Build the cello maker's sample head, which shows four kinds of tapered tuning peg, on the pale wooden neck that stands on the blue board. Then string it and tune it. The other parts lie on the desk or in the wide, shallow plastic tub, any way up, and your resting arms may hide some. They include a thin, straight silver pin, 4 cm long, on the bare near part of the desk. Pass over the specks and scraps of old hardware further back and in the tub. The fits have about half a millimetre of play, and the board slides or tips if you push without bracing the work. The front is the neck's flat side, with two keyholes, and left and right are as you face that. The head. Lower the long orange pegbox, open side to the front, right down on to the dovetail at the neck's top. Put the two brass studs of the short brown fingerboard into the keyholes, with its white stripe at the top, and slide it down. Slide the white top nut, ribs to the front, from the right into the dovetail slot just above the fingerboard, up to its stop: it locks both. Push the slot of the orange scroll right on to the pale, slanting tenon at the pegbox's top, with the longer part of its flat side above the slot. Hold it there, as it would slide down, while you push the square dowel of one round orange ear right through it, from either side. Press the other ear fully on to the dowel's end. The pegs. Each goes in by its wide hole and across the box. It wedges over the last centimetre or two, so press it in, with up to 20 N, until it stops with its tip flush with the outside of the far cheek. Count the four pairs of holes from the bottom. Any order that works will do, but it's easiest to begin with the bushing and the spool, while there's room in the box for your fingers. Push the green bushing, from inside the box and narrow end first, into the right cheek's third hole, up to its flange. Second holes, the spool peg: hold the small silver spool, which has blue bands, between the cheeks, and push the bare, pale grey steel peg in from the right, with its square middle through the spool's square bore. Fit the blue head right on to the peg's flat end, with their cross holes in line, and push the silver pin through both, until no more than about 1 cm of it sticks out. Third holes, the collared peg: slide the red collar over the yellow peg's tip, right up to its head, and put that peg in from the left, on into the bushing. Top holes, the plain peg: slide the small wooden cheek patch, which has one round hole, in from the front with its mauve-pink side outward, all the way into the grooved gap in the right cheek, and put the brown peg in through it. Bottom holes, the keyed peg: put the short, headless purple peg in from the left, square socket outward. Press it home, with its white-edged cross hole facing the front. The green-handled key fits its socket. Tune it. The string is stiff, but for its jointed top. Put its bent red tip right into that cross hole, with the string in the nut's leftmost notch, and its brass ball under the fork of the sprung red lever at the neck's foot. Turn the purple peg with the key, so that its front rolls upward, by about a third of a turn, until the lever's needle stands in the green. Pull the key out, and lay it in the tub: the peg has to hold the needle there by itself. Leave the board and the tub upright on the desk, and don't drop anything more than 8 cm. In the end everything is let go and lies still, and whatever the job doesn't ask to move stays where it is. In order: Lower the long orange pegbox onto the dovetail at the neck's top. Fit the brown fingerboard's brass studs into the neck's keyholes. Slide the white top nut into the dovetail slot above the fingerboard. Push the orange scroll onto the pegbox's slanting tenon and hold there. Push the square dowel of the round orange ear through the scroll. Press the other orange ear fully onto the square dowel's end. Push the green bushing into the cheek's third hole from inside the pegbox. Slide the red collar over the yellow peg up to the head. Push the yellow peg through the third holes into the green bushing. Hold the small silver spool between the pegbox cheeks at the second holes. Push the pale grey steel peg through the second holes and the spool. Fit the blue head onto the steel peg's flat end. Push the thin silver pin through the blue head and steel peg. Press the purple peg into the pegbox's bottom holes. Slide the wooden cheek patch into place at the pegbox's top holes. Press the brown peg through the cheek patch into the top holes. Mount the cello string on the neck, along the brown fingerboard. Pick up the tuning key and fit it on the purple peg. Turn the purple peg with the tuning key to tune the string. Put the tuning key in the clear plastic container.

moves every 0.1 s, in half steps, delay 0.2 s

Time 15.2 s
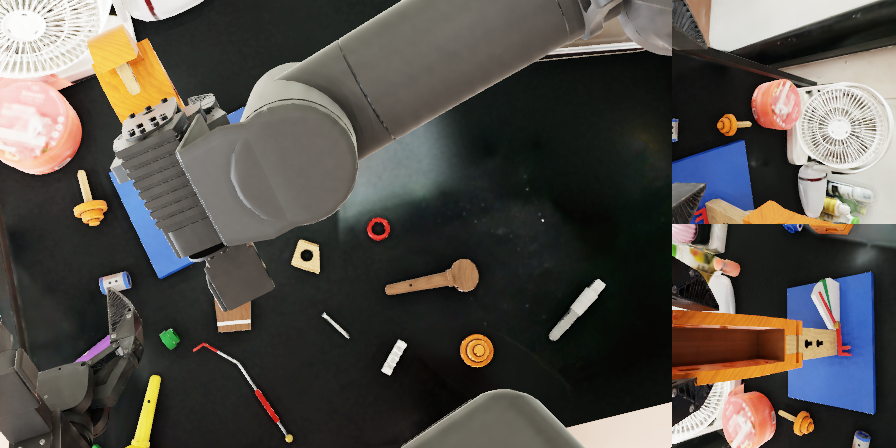C581 R458682303477585547411501455054e553605300 L430695263475557578595501530108e461685145

R502502501500502500506
hold
hold
hold
hold
